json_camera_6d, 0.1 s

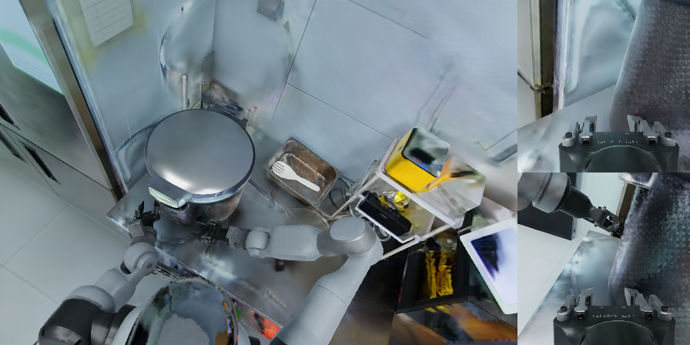R -254 217 1119, -88 -10 47, 31 -87 39, 46. L -436 115 1137, -22 -53 82, 97 -22 12, 47. Camera 1189, 21 -52 -83
{"right": {"position": [-0.254, 0.217, 1.119], "rotation": [-0.371, -0.485, -0.792, 0.309, -0.868, 0.388], "gripper": 0.046}, "left": {"position": [-0.436, 0.115, 1.137], "rotation": [-0.113, -0.821, -0.559, 0.968, -0.218, 0.125], "gripper": 0.047}}

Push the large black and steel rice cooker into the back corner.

{"right": {"position": [-0.243, 0.182, 1.123], "rotation": [-0.357, -0.479, -0.802, 0.361, -0.863, 0.355], "gripper": 0.051}, "left": {"position": [-0.412, 0.104, 1.136], "rotation": [-0.125, -0.814, -0.567, 0.978, -0.198, 0.070], "gripper": 0.051}}
